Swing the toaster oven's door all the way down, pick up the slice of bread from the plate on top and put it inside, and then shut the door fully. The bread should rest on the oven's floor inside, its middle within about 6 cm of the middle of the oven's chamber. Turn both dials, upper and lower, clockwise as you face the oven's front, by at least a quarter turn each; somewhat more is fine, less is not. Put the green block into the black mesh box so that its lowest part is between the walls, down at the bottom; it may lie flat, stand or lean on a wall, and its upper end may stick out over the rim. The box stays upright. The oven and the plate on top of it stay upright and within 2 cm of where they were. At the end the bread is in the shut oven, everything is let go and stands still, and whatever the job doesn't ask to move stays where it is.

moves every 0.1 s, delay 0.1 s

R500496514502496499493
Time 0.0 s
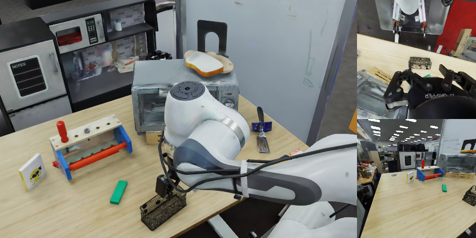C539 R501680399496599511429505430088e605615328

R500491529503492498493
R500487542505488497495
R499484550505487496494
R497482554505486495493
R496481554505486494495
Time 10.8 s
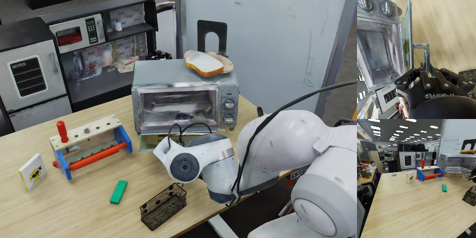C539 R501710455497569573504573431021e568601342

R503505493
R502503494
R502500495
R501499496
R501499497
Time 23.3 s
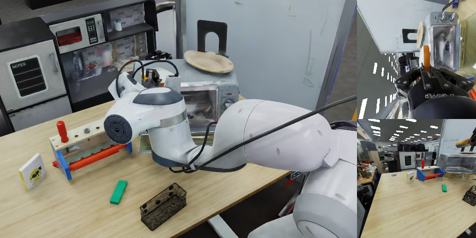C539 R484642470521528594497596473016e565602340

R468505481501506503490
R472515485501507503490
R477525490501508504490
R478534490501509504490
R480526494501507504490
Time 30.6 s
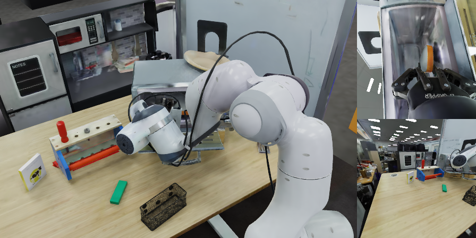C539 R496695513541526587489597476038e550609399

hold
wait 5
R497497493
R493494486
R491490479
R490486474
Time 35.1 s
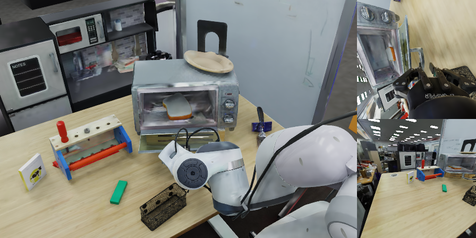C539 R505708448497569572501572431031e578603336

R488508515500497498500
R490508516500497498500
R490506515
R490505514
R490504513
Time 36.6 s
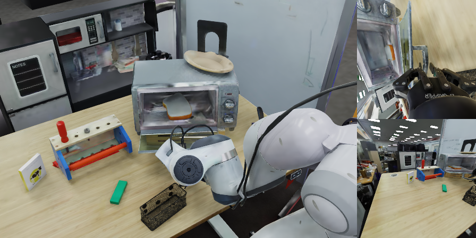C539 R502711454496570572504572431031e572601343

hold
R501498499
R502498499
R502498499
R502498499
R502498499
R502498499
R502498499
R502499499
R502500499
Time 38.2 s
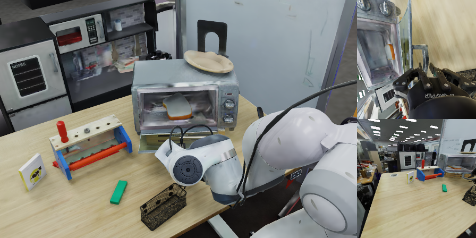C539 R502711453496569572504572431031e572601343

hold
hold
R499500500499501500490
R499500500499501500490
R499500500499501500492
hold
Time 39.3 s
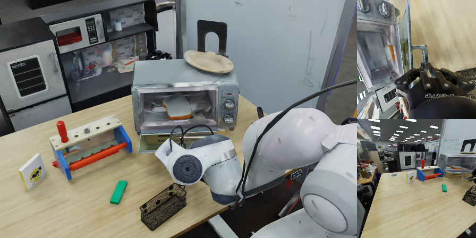C539 R502711453496570572503572430021e572601343

hold
R499488503496499500500
R499475505492499500500
R499462510488499500500
R499452514487499499500
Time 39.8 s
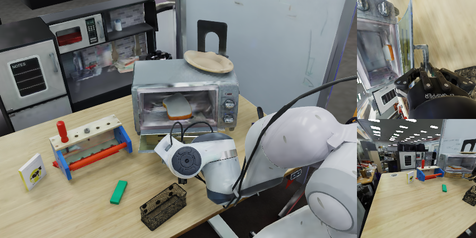C539 R502708453497576565503565424021e576601344

R498445521487499499500
R498442528487499499500
R498442534487500500500
R498444540487500499500
R498449545487500499500
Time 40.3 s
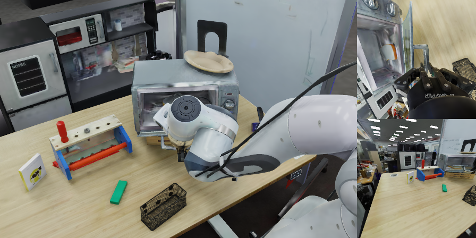C539 R501691457496588548505548413021e586601349

R498456547487501498500
R498465549487501498500
R497470550488501497500
R497475551489501497500
R497478551489502497500
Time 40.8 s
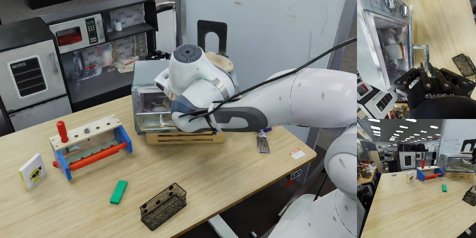C539 R501678468495595532506532405021e583599358

R497482551490502497500
R497484550490502497500
R497487548491502496500
R497489546492502496500
R497492538495502497500
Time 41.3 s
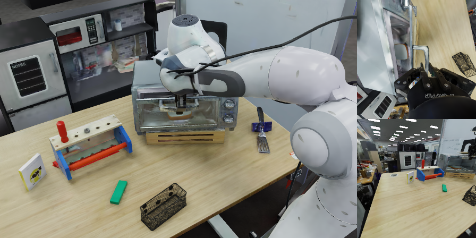C539 R501673480497598517506518402021e573598369

R497493535496502497500
R498494532496502498500
R500494528497502498500
R501494527497502498500
R502495526498502498500
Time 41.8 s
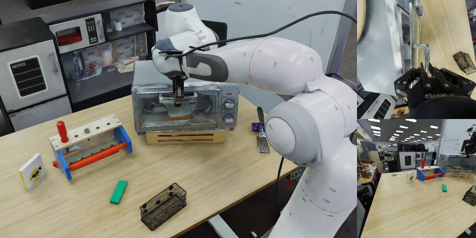C539 R499672486498599511507511401021e565599377

R502495525498502498500
R503496523498502498500
R503496523498503498500
R504496523498503499500
R504496523499503499500
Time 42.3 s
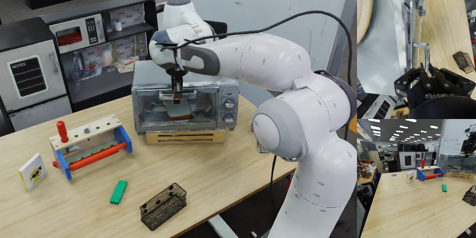C539 R498671490498600507507507401021e561601381

R505497521
R505497518500503498500
R505497515500503498500
R506497513
R506497513
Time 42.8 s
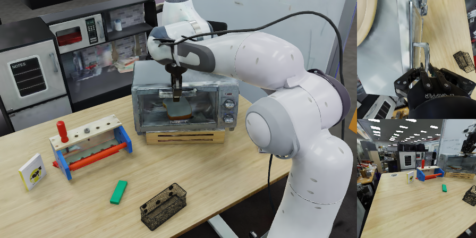C539 R498671492499600506507506400021e558601383

R506497513
R506498511
R504499508
R502499506
R502499506
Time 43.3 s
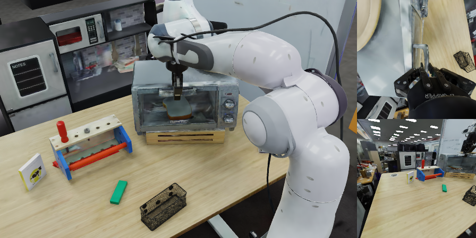C539 R499671493499600505506505400021e557602384

R502499506
R502499506
R502499506
R502499506
R502499506
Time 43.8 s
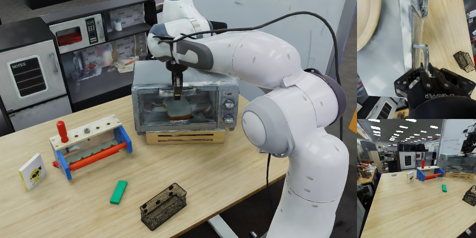C539 R499671493500600505506505400021e557602384

R502499506
R502499506
R502499506
R502499503503500500510
R503499500504500500510
R505478496506501500508
R505458488506500500500
R514458482514501500500
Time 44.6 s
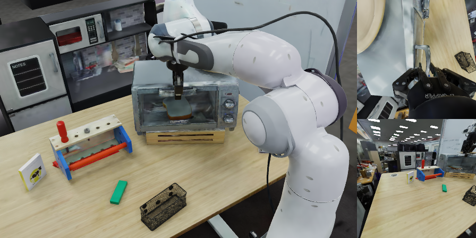C539 R500668495500600508506508400031e560601382

R523465476521503500500
R529481469525503501500
R531498459526502502500
R531508454526502503500
R532512451526501503500
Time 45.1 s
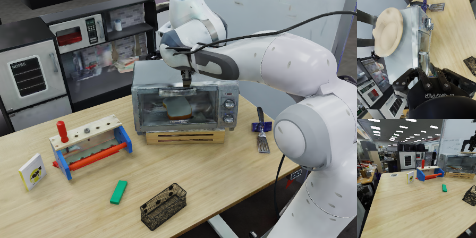C539 R509656494504593537503537407031e572599368

R532516452526501503500
R533518454527500503500
R534525461527500503500
R535530467527500503500
R536537474526499503500
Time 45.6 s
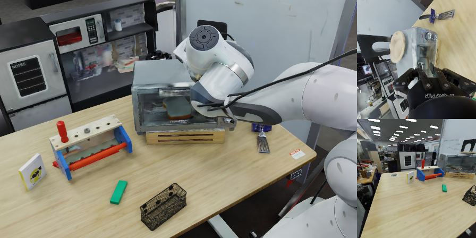C539 R523657488506574566500567425031e585601348

R535542480524499503500
R525539480518499503500
R522540483516499503500
R521539486517499503500
R517536487515498504500
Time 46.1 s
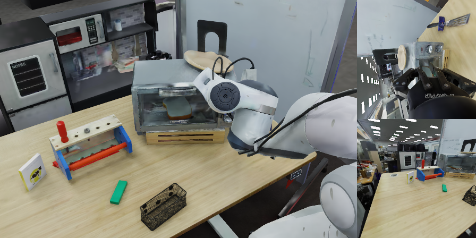C539 R536666489508552585500585448031e580603337

R518539489514498504506
R515539490513498504506
R511537491512498505500
R507533491510498505500
R498527488505498505500
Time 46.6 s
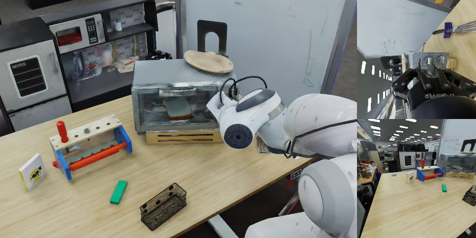C539 R547674491510534594500594466037e575602338

R492523490502497504500
R490521491500497504500
R490520493499497504500
R489519492498496503500
R488518493497496503500
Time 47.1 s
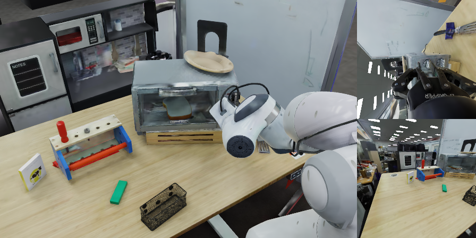C539 R549677493510530595499595470037e576601342

R488517494497496503500
R487517495497496503500
R487517495498496503500
R487517495498496503500
R487517492498496503500
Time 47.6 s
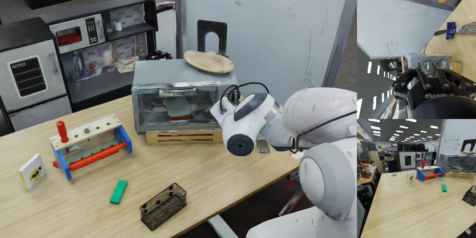C539 R549677496510530595500595470037e576600345

R487516490497496504500
R487515488497496504500
R487514487497496503500
R486514486497496503500
R486514486497496503500
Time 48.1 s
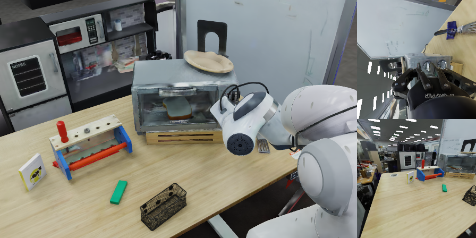C539 R549678497510530595499595469037e576600347

R488514486497497503500
R493511488498498502500
R498506491
R501501495
R502498497
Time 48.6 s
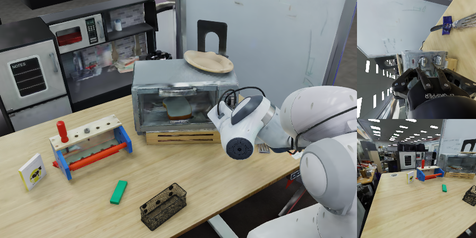C539 R545682494506533594498594467037e577600347

R502496498
R501496498
R500497499
hold
hold
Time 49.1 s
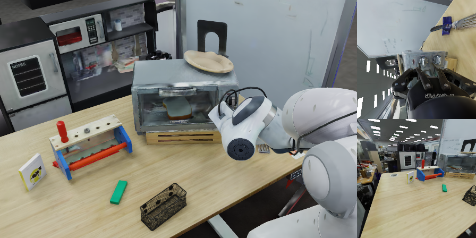C539 R546681493506533594497595468037e577600346

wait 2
R501503505
R501505508
R501505508
R501506511
R500506514
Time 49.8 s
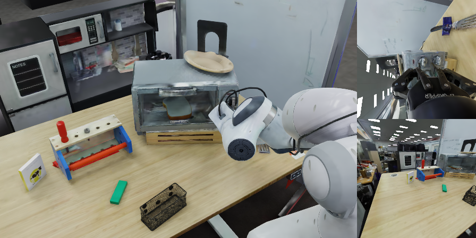C539 R546682493506533594498594467037e577600346

R500504515
R499502517
R499501518
R498500517
R498500516
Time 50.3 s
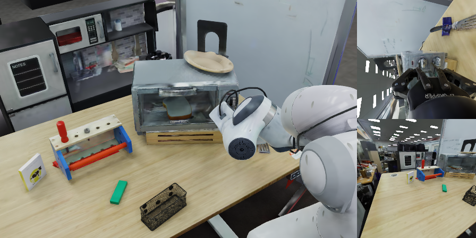C539 R547683495506533594498594467037e577600348

R497500514501500501494
R497500513501500501494
R497500512501500500475
R498500511501500500479
R498500511501500500482
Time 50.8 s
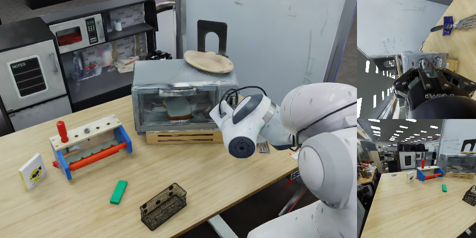C539 R547683496506533594498594467019e576599350

R498499510501501500492
R498501509
R498502507
R499501505
R499501504
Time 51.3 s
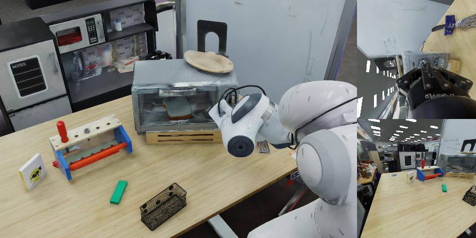C539 R546682498506532594498595468011e577599351

R499501504
R499501504
R499501504
R499501504501507520500
R499501504502514540500
R499501504503519555500
R499500504503522562500
R499500503504523565500
R498500502504524566500
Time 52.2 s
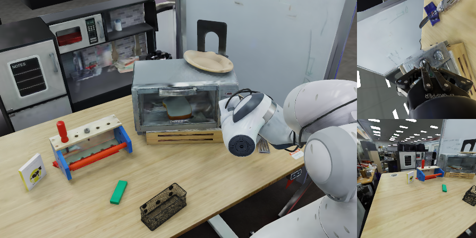C539 R547683498505533594437574478011e581600353

R498500501504524567500
R498500500504524567500
R498500499504524567500
R498500498504524567500
R498500497502517548500
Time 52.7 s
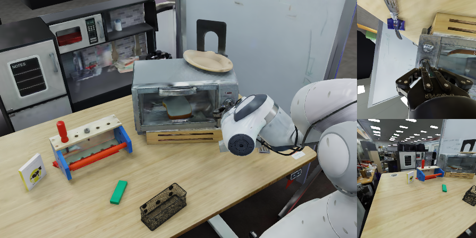C539 R547683500506532595400499506011e587600355

R498500497501510528500e517504501
R498500496500505513500e512503499
R498499496500503506500
R498499496500502503500
R498499496
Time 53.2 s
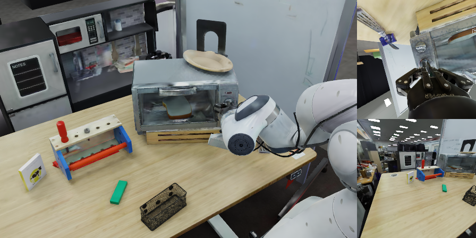C539 R547683500506532594404477514011e590601356

R498499496
R498499496
R498499496
R498499496
R498499496
R498499496
R498499496
R498499495500501501518
R498499494500501501518
R497498491500501501524
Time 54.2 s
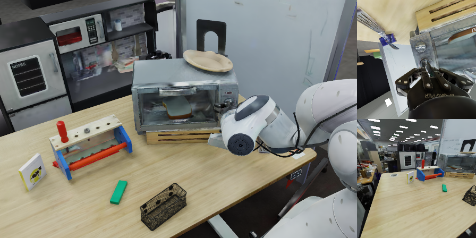C539 R546683500506532595404476514023e591601356

R499498488499500501515
R500504476499499498506
R500510465499498495500
R501510465499498495500
R504515472499498493500
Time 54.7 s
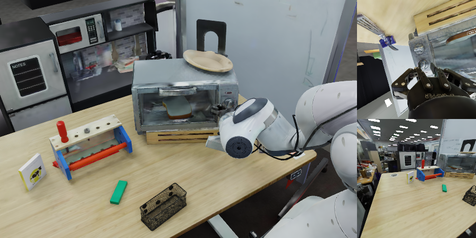C539 R544685496505533594404477513037e591601355

R507518480500499492500
R508520486500499491500
R506520489500498491500
R504518492500497492500
R502516493500498493500
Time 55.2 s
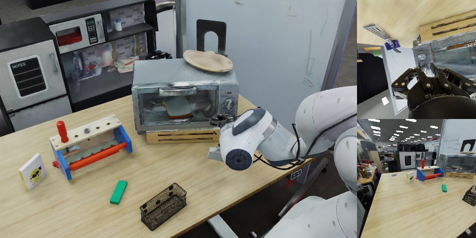C539 R546691492506532594402484512037e592601355

R502515494499498495500
R501514494499498496500e502500505
R501513494500498496500e503500505
R501513494500498496500
R501512494500499497500
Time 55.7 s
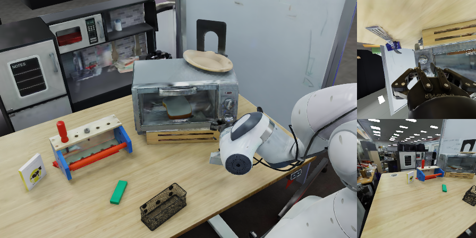C539 R546695492506532594401489510037e590601357

R501509494498491476500
R501506494497484454500
R502504494495478435500
R504503494495475426500
R504503494494474423500
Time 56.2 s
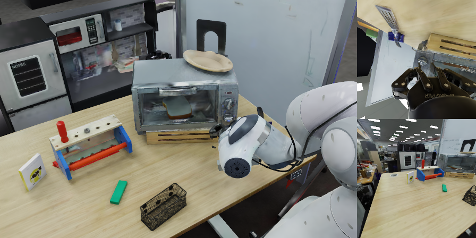C539 R545696492506531595408539493037e587600358

R505504494493473421500
R504504495493473421500
R504503496493473420500
R504503496494481443500
R503502497496488465500
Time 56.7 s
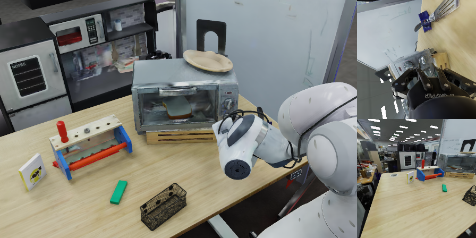C539 R545697491506531595481594471037e581599356

R503502498497494482500
R503502498497496490500
R504502498498498494500
R504501498498498496500
R503500498498499497500
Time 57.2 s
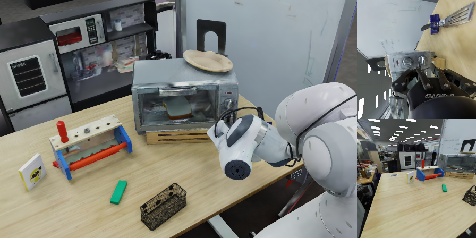C539 R546697491506532595496595468037e579599355

R502500498
hold
hold
hold
hold
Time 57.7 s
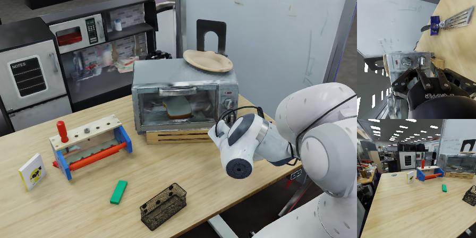C539 R546697491506533594498594467037e578599355

hold
hold
hold
hold
hold
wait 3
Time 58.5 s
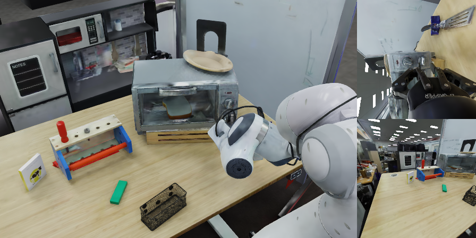C539 R546697491506533594498594467037e579599355

R501502503
R501503506
R501503507
R501504510
R501505512
R501506513
R501505515
R500505516
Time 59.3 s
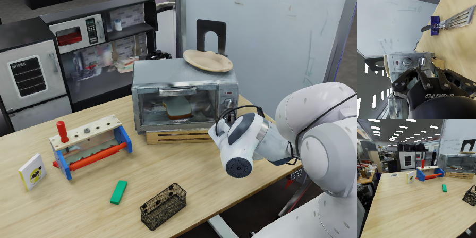C539 R546697492507533594498594467037e578599355

R500504515
R499503514
R499503512501499500494
R499503511501499500494
R499503510501499501475
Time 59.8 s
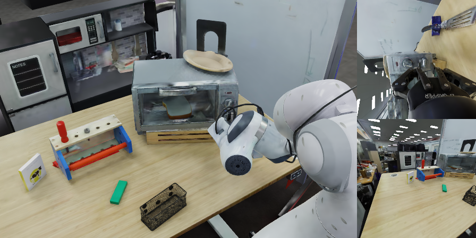C539 R547697494507533594498594467031e577599357

R499503509501499501479
R499503509501499501482
R498503509500499501492
R498504508
R497503506
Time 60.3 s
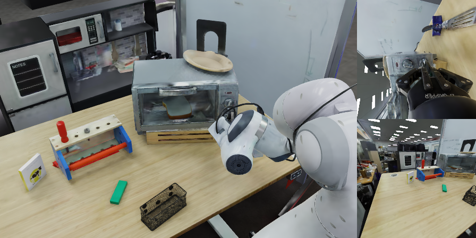C539 R547697495507533594498594467010e577598359

R497503503
R497500501
hold
R500499498
R500499498
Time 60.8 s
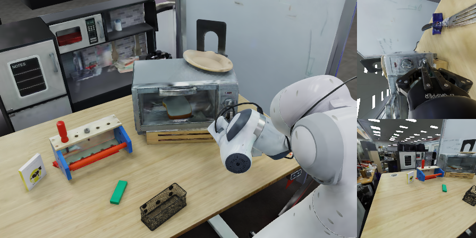C539 R546698497506533594498594467010e576598361

R501499498502507520500
R501499498503514540500
R501499498504519555500
R501499498504522561500
R501499498505523564500
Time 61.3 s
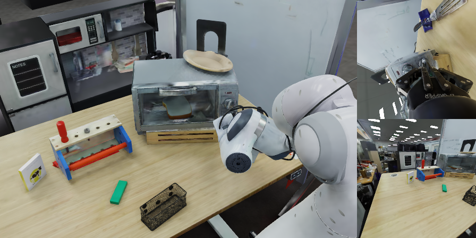C539 R546698497506533594451583473010e578599361

R500499497505523566500
R500499497505524566500
R500500497505524567500
R499500497505524567500
R499500497505524567500
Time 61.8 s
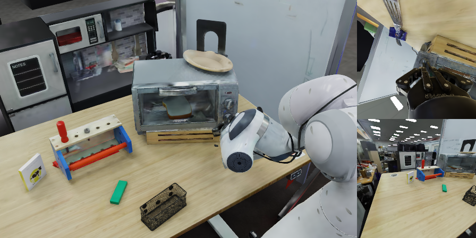C539 R547698497505533594401516500011e583599362

R499500497503517547500
R498500497502510527500e514503501
R498500496501505512500e510502500
R498500496501503505500
R498500496
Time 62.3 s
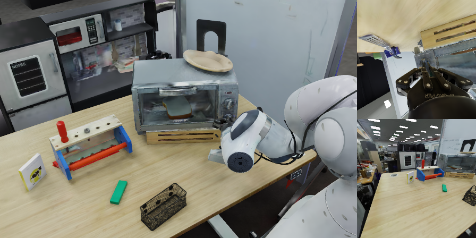C539 R547698497505533594404476514011e587600363

R498500496
R497500496
R497500496
R497500496
R497500496
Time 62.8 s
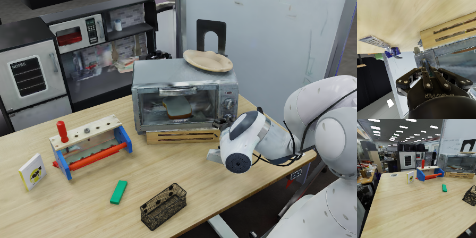C539 R547698497507532594405475516011e587600364

R497500497
R497500497
R498500497
R497499496500499500519
R497499495500499500519
R499498493500499499524
